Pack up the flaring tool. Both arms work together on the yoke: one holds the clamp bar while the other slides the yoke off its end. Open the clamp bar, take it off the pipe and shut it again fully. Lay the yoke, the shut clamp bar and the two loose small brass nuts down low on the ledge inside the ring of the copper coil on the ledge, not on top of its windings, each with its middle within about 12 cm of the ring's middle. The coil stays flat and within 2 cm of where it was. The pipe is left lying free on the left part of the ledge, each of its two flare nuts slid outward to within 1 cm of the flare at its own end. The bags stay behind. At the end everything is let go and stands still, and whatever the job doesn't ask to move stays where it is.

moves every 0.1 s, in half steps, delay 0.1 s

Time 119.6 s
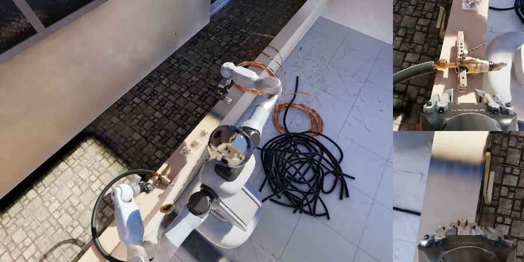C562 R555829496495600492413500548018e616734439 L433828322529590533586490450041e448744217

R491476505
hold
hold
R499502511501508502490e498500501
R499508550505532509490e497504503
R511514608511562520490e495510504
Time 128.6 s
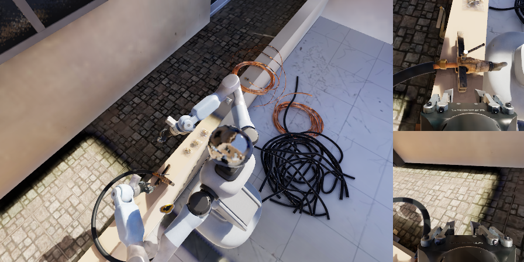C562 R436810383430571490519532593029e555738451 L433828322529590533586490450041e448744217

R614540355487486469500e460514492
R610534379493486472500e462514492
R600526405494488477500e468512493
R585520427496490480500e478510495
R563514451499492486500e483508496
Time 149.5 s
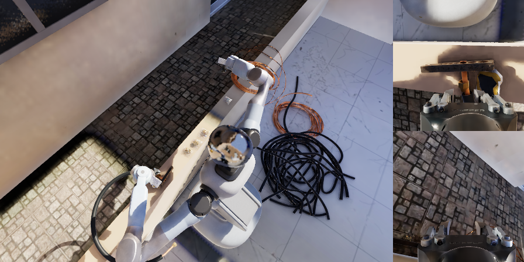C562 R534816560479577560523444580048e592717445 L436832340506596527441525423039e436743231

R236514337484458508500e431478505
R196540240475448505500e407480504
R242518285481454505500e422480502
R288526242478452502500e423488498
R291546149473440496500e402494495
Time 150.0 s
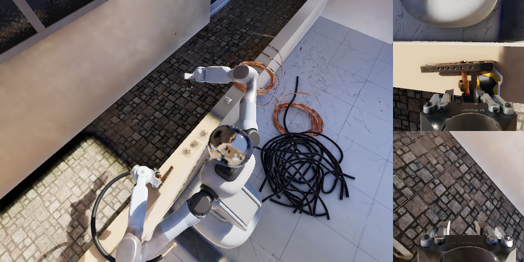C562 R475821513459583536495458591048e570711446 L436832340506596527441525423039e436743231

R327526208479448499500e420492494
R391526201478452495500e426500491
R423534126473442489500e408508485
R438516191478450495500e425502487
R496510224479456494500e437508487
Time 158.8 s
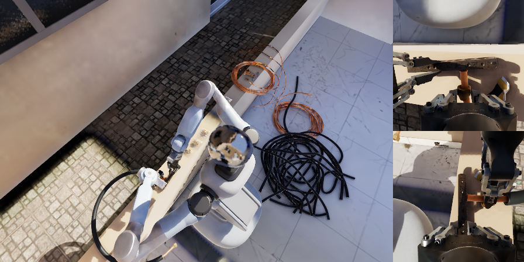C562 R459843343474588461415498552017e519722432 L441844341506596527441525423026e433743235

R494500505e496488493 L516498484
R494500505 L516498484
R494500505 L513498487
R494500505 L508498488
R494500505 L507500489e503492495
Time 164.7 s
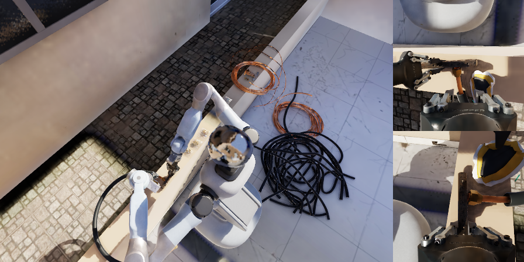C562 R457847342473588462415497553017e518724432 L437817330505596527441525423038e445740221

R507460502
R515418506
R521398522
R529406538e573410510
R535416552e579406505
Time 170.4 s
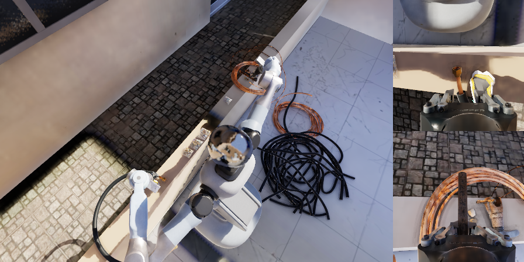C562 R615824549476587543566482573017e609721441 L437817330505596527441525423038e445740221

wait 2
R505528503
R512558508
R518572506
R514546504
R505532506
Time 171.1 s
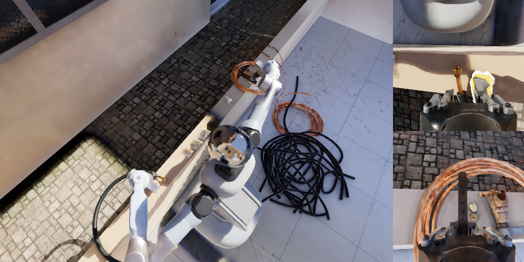C562 R617835550476587543566482573017e611730442 L437817330505596527441525423038e445740221

R504534505
R506538498
R507530499
R504522502
R507520499
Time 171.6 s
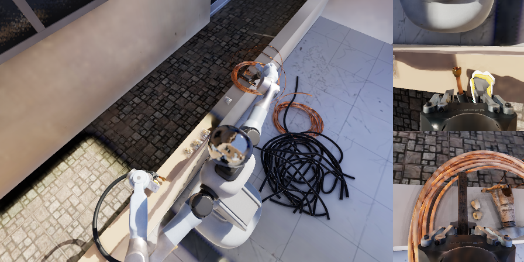C562 R617842551476587543566482573017e611736443 L437817330505596527441525423038e445740221

R506518498
R503516500
R501514502
R503514500
R504510499
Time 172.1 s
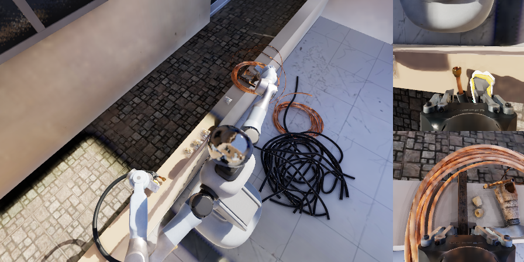C562 R617846551476587543566482573017e609739444 L437817330505596527441525423038e445740221

R504504499
hold
hold
hold
hold
R500500500501500502514
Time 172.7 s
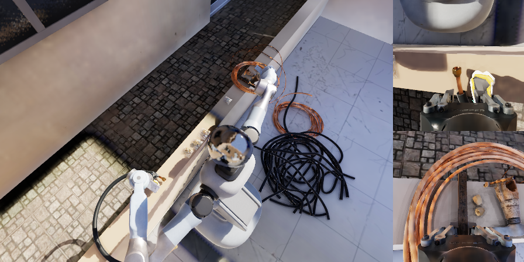C562 R618847551476587543566482573017e609740444 L437817330505596527441525423038e445740221

R502500499501500502512
R503500497500500500510
R503504495
R502504496
R502504496
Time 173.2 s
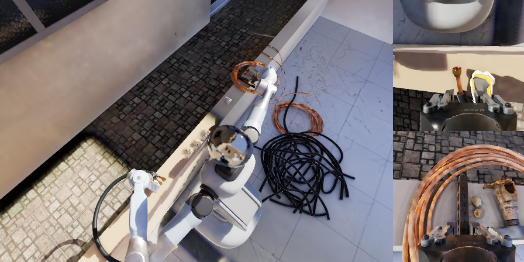C562 R618846551475586544565482573027e610739443 L437817330505596527441525423038e445740221

hold
R504478492
R505468488
R495452488
R494462487
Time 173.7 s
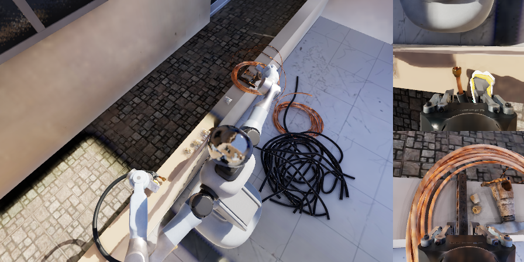C562 R619842549476587543565481573027e612733441 L437817330505596527441525423038e445740221

R484446493
R472430494
R462418501
R462424501
R477460498
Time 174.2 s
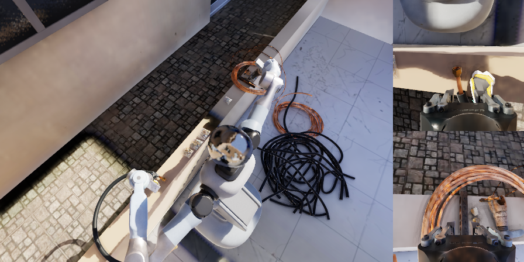C562 R613826548476586544566481573027e610720440 L437817330505596527441525423038e445740221

R492486499
R501504494
hold
hold
hold
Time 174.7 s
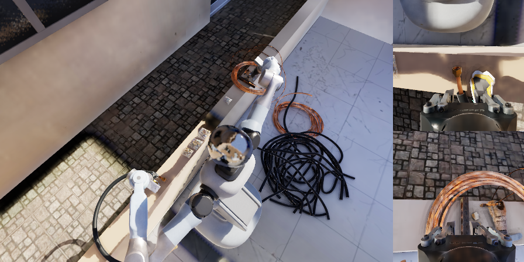C562 R612823548476587544565482573027e608715439 L437817330505596527441525423038e445740221

hold
hold
hold
hold
hold
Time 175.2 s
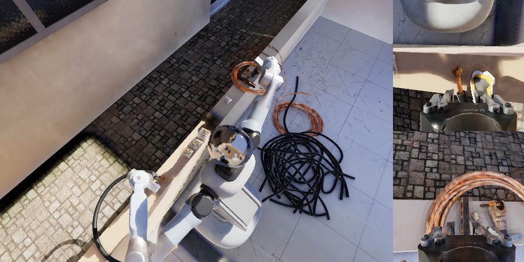C562 R612823548476587544565482573027e608715439 L437817330505596527441525423038e445740221

hold
hold
hold
hold
hold
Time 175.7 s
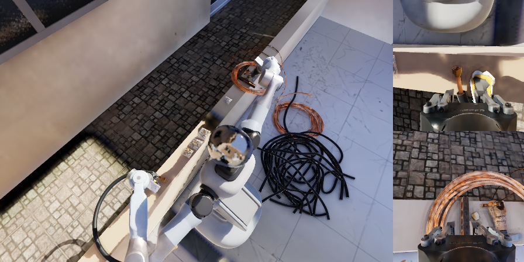C562 R612823548476587544565482573027e608715439 L437817330505596527441525423038e445740221

done
